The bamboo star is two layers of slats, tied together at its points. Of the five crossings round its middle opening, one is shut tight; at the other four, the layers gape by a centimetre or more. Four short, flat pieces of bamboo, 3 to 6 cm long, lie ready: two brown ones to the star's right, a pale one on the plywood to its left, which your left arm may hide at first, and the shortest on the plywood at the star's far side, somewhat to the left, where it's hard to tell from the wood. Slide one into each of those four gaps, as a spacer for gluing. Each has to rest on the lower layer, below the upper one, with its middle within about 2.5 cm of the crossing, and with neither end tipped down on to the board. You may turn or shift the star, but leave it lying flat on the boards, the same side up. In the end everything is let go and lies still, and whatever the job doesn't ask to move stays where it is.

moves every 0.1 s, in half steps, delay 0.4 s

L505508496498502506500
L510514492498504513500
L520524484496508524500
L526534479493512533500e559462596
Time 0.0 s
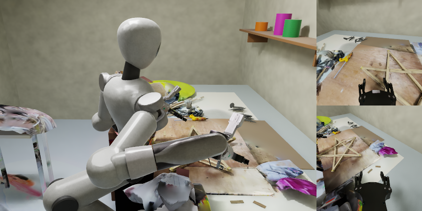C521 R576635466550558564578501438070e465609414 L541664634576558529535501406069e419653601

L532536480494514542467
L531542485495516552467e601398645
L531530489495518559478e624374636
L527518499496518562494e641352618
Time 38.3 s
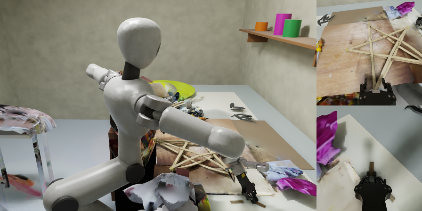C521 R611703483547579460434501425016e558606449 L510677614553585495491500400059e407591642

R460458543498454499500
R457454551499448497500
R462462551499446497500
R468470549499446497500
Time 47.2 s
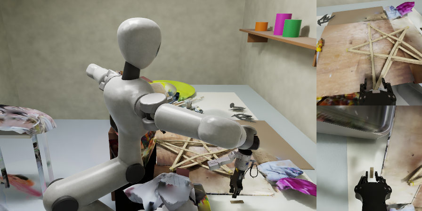C521 R583692482486599499493500600028e549587431 L510677614553585495491500400059e407591642

R492548502
R492552502
R493544500
R494532498
R497516498
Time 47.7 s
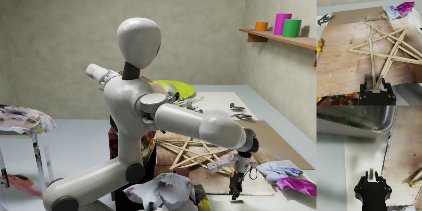C521 R583696483487599500494499600028e549588432 L510677614553585495491500400059e407591642

R497506498
hold
hold
hold
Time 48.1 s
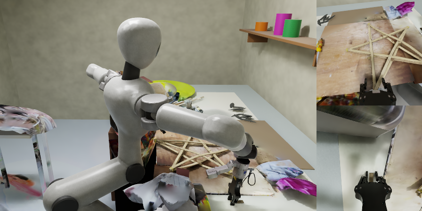C521 R582704483487599500494500600028e552590435 L510677614553585495491500400059e407591642

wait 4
R496500499
R496504499500498500492
R496508499499498502492
R496506499499500502484
R494504501500502500488e498508496
R494502501500502500493e496508495
R494502498500500500494
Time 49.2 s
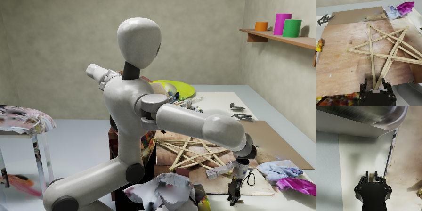C521 R582704483487599499493500600023e552590436 L510677614553585495491500400059e407591642

R497502498500500500494
R497502498501500503494
R497488505501502503504
R495474511
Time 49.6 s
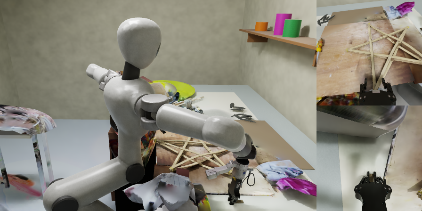C521 R582705483487599499493500600016e552591435 L510677614553585495491500400059e407591642

R494458546501508498500
R489450576499514497500
R484442602500514500500
R481436614500516500500
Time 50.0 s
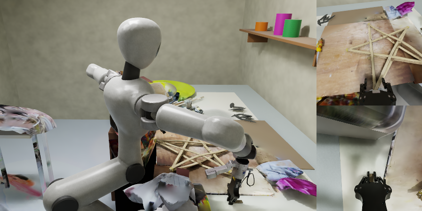C521 R581703483485599498494501600016e552591436 L510677614553585495491500400059e407591642

R482436619499518497500
R479438620499518497500
R477448623500516500500
R476456628500518500500e532460602
